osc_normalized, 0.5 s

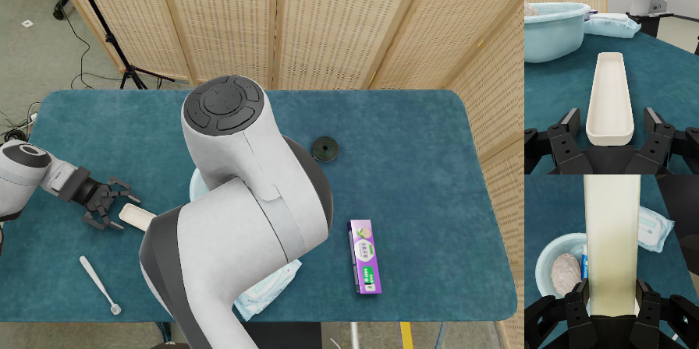R 389 29 309, 0 0 -100, -93 38 0, 50. L 429 369 19, -34 -85 -40, -93 37 0, 72. Camera 240 -12 856, 36 2 -93, 6 -100 0

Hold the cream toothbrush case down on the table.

[0.000, 0.000, 0.000, 0.000, 0.000, 0.000, 0.75, 0.003, 0.009, 0.017, 0.000, 0.000, 0.000, -0.68]
